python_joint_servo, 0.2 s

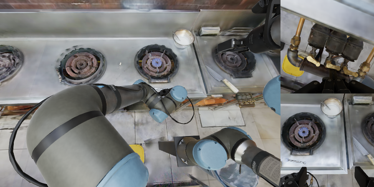R joints -72 -55 -111 -79 82 15, 378 -368 420, 46 -2 -89, 0 -100 2, 87. L joints -139 -119 -111 -41 89 -71, 254 -198 -24, -1 1 -100, 36 -93 -1, 0. Camera 73 3 768, 37 -5 -93, -5 -100 3
right.servo_j([-1.255, -0.962, -1.946, -1.374, 1.432, 0.267])
right.gripper.move(0.087)
left.servo_j([-2.433, -2.080, -1.942, -0.719, 1.551, -1.238])
left.gripper.move(0.000)

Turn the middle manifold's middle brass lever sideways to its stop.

right.gripper.move(0.088)
left.servo_j([-2.446, -2.052, -1.951, -0.732, 1.556, -1.245])
